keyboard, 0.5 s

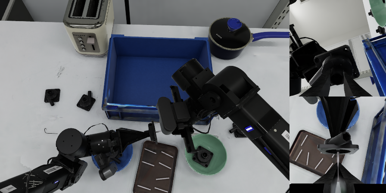R 55 587 195, -47 88 -9, -17 1 98, 2. L -5 602 184, 98 -8 16, 2 93 37, 17. Camera 776, 0 90 44, 100 0 0

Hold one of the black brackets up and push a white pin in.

R> a10 f1 s2 x2 L> x17
